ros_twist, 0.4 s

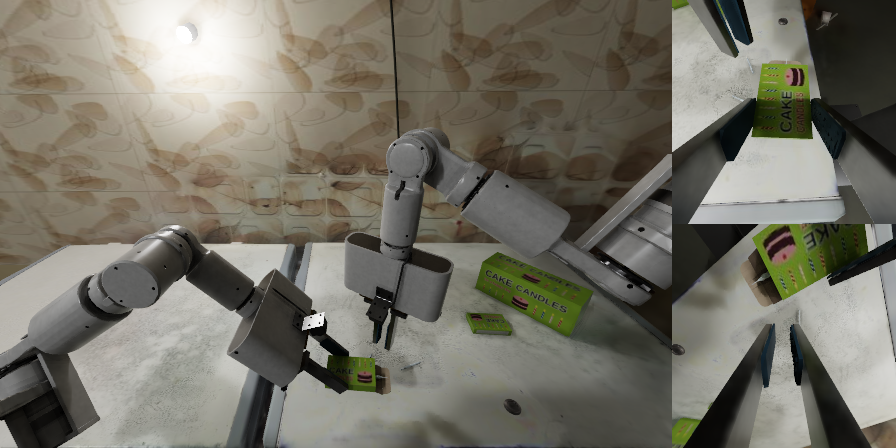R 418 -80 100, 0 3 -100, 54 84 3, 14. L 373 -2 81, -4 -70 -71, -100 5 1, 51. Base. Camera 50 1 504, 90 0 -44, 0 -100 -1

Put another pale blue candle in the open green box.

right_twist: {linear: {x: 0.116, y: 0.025, z: -0.146}, angular: {x: -0.07, y: -0.01, z: 0.17}}
right_gripper: {position: 0.014}
left_twist: {linear: {x: 0.000, y: 0.000, z: 0.000}, angular: {x: 0.00, y: 0.00, z: 0.00}}
left_gripper: {position: 0.049}
cmd_vel: {linear: {x: 0.000, y: 0.000}, angular: {z: 0.000}}
